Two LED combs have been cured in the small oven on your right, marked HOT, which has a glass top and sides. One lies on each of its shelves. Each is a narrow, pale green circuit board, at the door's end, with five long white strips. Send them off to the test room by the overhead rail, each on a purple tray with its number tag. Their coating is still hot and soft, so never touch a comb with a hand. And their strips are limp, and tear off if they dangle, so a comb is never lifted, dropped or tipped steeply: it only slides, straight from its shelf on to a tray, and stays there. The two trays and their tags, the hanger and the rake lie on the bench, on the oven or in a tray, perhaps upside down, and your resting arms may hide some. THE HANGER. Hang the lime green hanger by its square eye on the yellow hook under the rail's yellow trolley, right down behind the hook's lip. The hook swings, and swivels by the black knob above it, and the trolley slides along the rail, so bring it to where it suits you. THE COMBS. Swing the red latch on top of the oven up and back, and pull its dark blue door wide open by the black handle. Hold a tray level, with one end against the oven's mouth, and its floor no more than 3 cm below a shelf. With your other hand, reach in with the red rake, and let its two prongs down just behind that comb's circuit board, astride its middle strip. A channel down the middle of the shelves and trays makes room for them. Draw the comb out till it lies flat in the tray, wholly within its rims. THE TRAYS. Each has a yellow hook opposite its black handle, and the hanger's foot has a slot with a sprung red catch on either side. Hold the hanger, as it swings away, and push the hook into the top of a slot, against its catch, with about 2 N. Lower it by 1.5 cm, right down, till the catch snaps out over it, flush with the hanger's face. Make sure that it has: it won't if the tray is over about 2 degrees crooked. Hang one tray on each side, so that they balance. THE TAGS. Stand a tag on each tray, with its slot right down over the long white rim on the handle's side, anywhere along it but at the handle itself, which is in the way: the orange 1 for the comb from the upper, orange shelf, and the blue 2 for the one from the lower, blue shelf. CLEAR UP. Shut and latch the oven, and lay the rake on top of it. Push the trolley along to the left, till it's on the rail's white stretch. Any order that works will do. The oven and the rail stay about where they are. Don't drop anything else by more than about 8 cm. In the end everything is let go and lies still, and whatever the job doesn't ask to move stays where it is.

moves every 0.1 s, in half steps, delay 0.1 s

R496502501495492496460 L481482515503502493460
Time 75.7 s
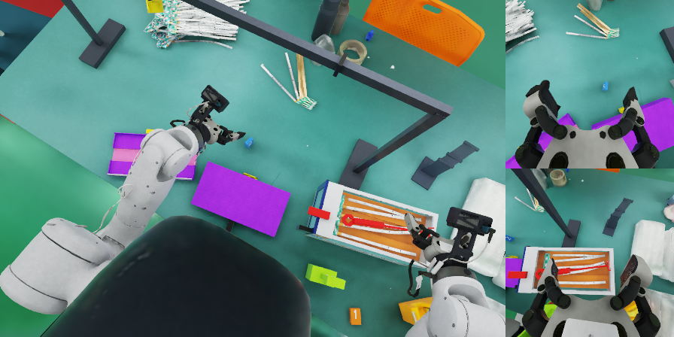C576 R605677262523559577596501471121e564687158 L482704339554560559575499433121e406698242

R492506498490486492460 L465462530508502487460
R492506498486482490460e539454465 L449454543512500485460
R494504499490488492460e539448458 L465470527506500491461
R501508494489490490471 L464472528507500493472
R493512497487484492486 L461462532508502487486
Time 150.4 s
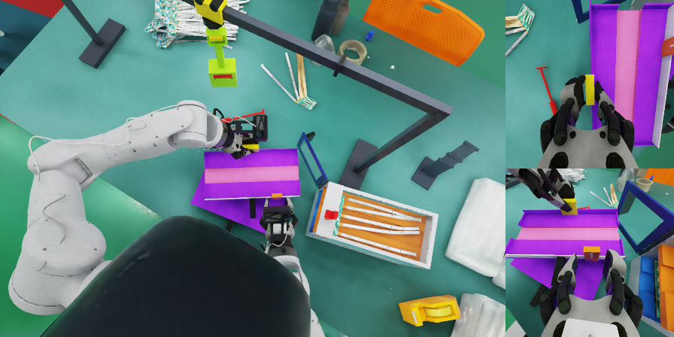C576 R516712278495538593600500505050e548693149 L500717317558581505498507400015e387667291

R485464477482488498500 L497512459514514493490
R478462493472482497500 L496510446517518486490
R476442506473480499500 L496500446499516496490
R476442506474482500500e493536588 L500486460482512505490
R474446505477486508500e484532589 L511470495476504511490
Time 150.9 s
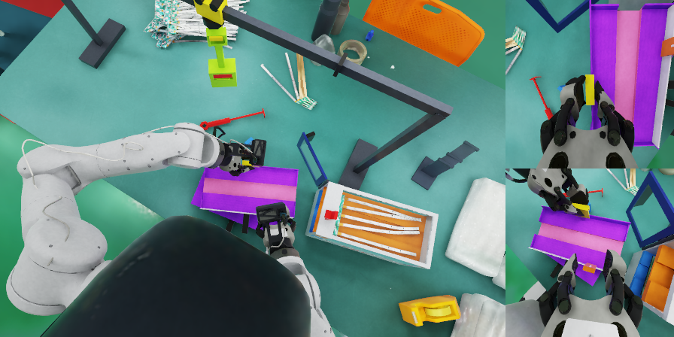C576 R510704273483560578598502520050e551694157 L500718305562579498486509401015e384667290

R472454501475490516500 L513468513474500515490
R475466498476494523500 L513476516487500509490
R478472495480500528500 L508488512
R482488490479504530500e513496527 L499500503
R483494489482506531500e523492514
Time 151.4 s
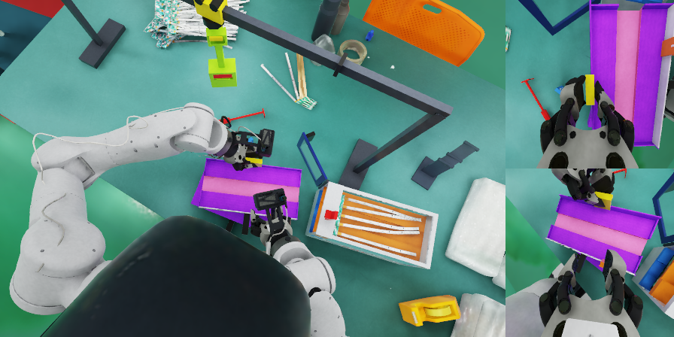C576 R502697271464570562593529522050e549698171 L502713307556582489485497401015e390667293

R492502488483510528500
R490506485482512531500
R486510483484510534500e499498469
R486512483485512536500e505492461
R495520482485514531500
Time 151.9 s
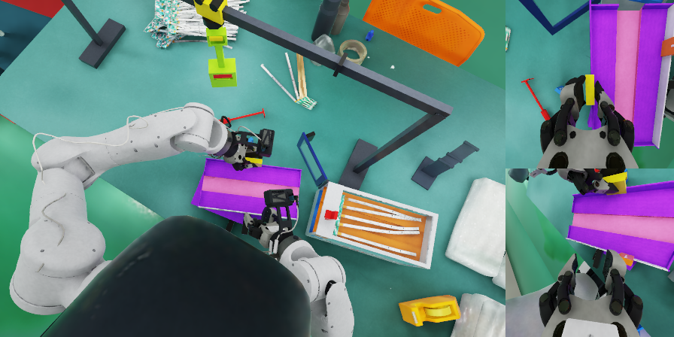C576 R498698267449565556582557508050e548698167 L501713307556582489485497401015e390667293

R494520480487512532500
R494522480490512535500
R494524480491514537500e468492433
R495528482494516538500e463488429
R499532479496514534500
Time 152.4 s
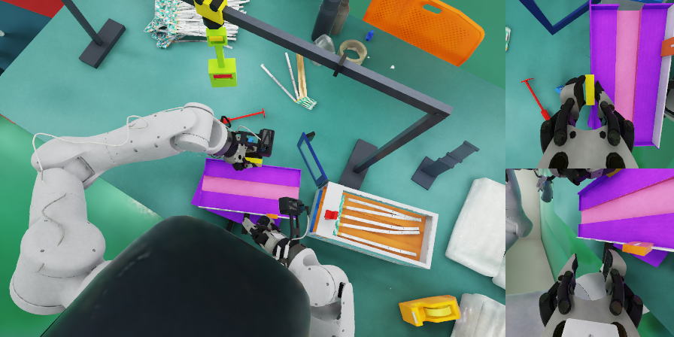C576 R496702263437551559561579497050e541696153 L501714307556582489485497401015e390667293

R500534478497514535500
R501534480500516536500
R504540481502518537500
R504542481504518536500
R506544480504518536500
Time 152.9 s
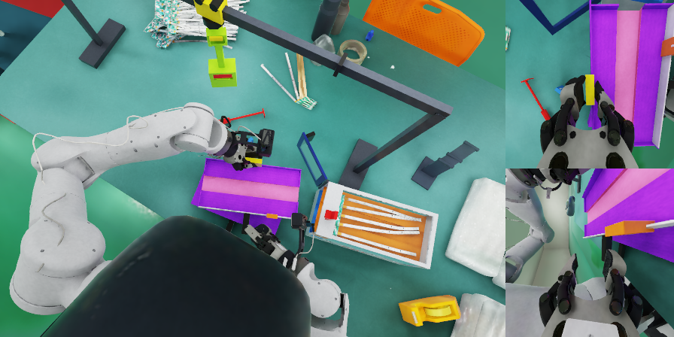C576 R497709259432527568533594495050e528692139 L501714307556582489485497401015e390667293

R507542481506518534500
R508544483506518534500
R506544484506516534500
R494536502503518527500
R482526516501520516500
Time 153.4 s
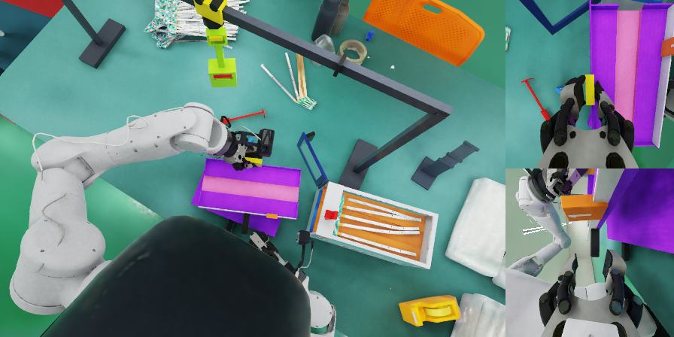C576 R498718256439504579505600499050e518689134 L501714307556582489485497401015e390667293

R475512521503516512500
R479506516501508509500
R484504515
R489500517e482506512
R493500514e483504511
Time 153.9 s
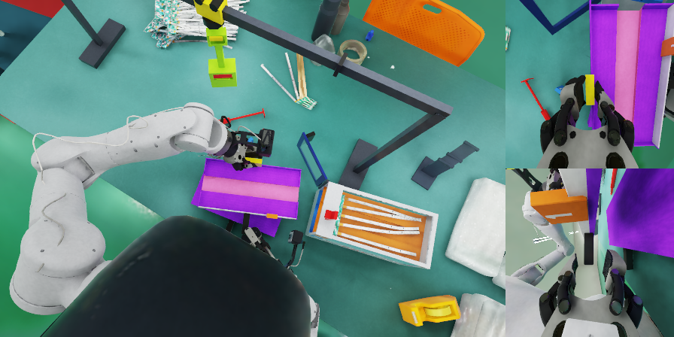C576 R493719260444500583500600500050e511690136 L501714307556582489485497401015e390667293

R493500512
R494502509500502500500
R492502510
R494502509
R497500507500502500460
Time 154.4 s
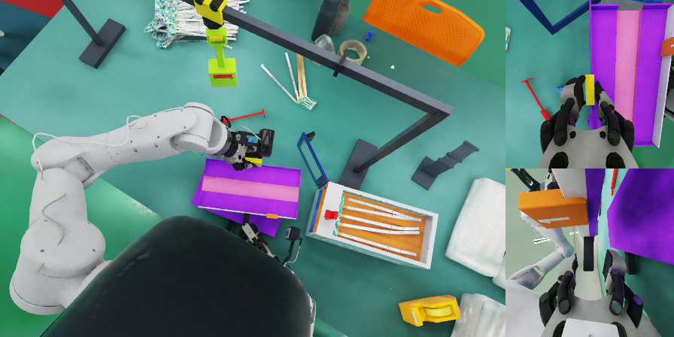C576 R491719263445500584500600500050e509691138 L501714307556582489485497401015e390667293

R499502503498502501460
R498500501498500501463
R497502499498500501481
R497502499500500500481
R499502498500500500481
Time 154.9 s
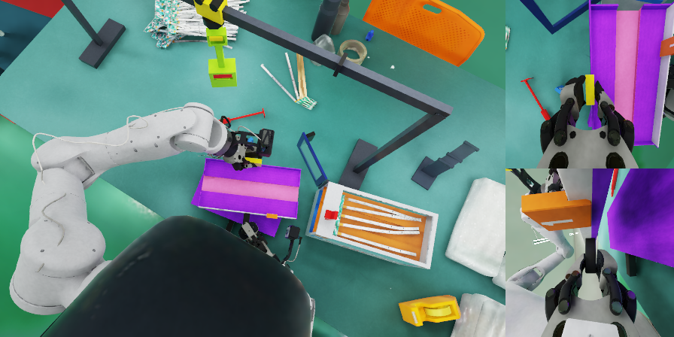C576 R491719263446500584500600500019e508691138 L501714307556582489485497401015e390667293

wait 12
L501500502500500500531
L501500502500500500531
L500500500500500500525
R502494503 L499502498500500500506
R502494503
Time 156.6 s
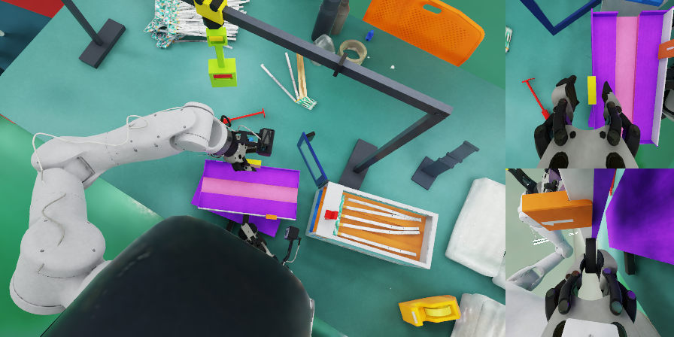C576 R491720263445501584500600499019e508691138 L502713307556582489485497401045e390667293

R502494503
R502496503
L481462508
L464422514500498500500
L456448538503492501500
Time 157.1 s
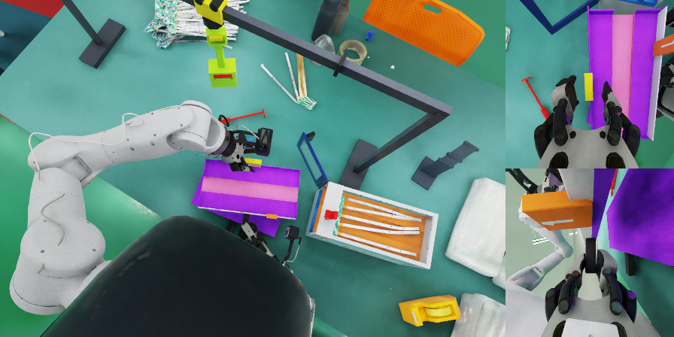C576 R491719263445500584500600500019e508691138 L498706308556582488485496401044e387665293

L452502548503490501500
L447532547499490503500
L461524532501492504500
L464524533501492502500
L460528541500492500500
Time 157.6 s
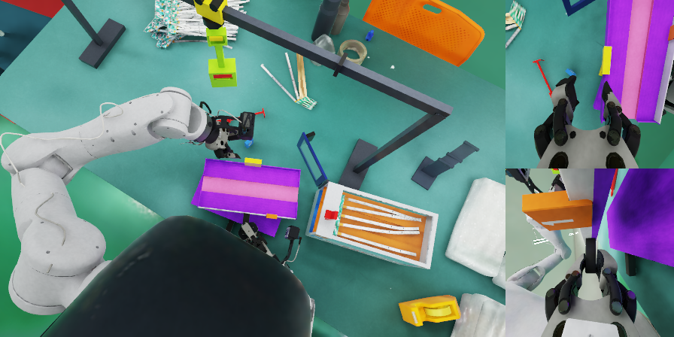C576 R491719263446500584500600500019e508691138 L489709317557582494492497400044e379659292

L446538552501490504500
L464524536501492502500
L467526534501492502500e490504488
L462534541499490503500e492506488
L458540549499488503500
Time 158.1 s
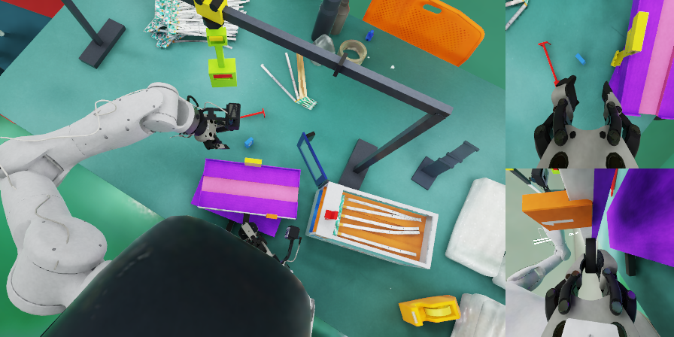C576 R491719263446500584500600500019e508691138 L478717328555583498500498400044e376658290

L471528533501492502500
L475532535499490503500
L476540544499488503500
L476548547499486503500
L485534531500490500500
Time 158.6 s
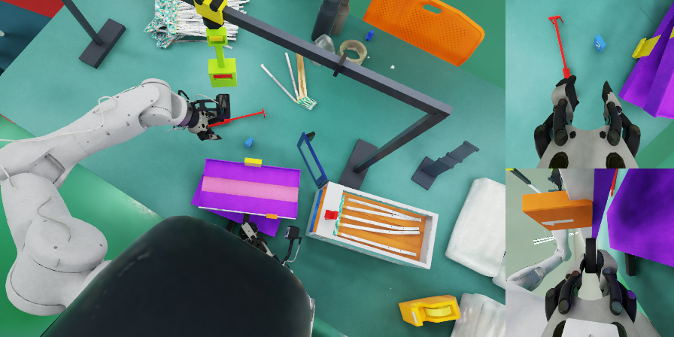C576 R491719263446500584500600500019e508691138 L471726339553584505510499401044e376659289

L492532524500492500500
L495530525499492503500
L497528521499492503500
L499520520
L498518516500496500500
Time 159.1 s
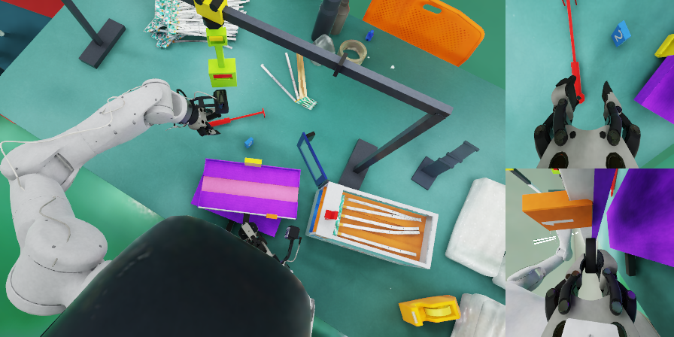C576 R491719263446500584500600500019e508691138 L470733345552585508517499401044e378662289

L499514513
L500510512500496500500
L501508509
L501508509
L501510509500498500500
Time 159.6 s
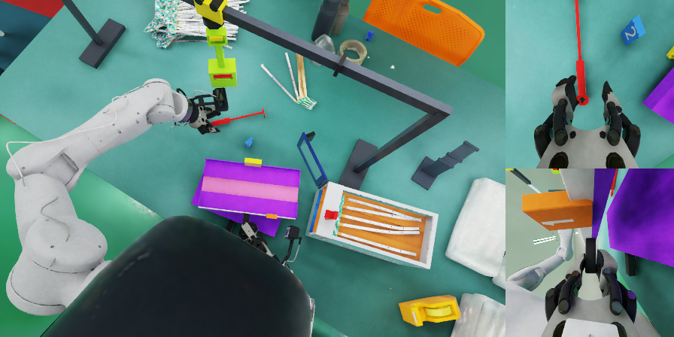C576 R491719263446500584500600500019e508691138 L469736348551585509519499402044e380664289

L501508509
L502504503
hold
hold
hold
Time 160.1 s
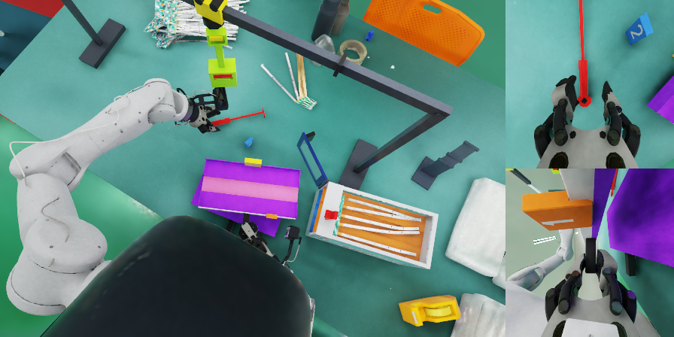C576 R491719263446500584500600500019e508690138 L469737349551586510520499402044e382665289

R509498496500506500490 L507520510
R522498493500514500490 L508540519
R526498488499518498490 L508542519
R525498486497516499490 L506534517
R525498486499516498490 L505516511500498500460
R527498490499518498490 L502506503500498500460
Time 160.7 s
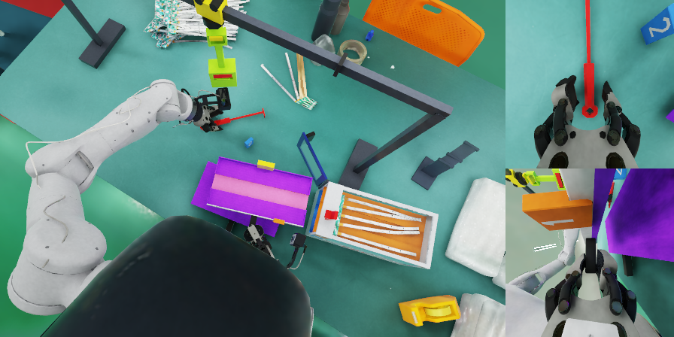C576 R498718261458500591501600500019e504687135 L470745353551585510521499402032e386668290

R514500493498510501490 L501500502500500500468
R502500496 L500500500500500500482
L500500500500500500482
L500500500500500500482
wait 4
L497474485
L498448471
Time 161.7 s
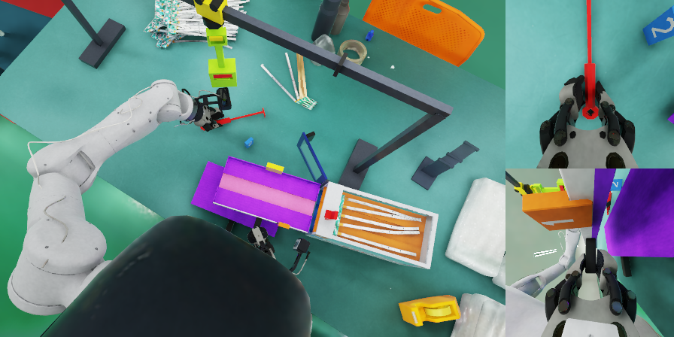C576 R499718260462501592500600499019e502685133 L470744351551586510521499402018e386668290

L497432466502504499490
L496458479
L505462478501504502490
L514452467499506503490
L524438460500510500490
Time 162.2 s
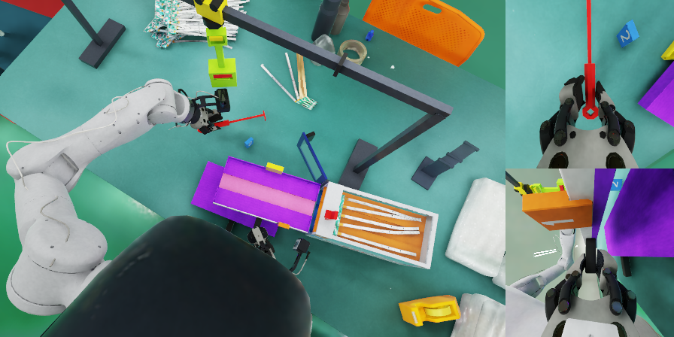C576 R499718260462501592500600499019e502685133 L472731343551586508517499401018e380663289

L515458479502506499490
L519464474503508501490
L523460461501510502490
L532450450500512500490
L519468471501506502490e502504499
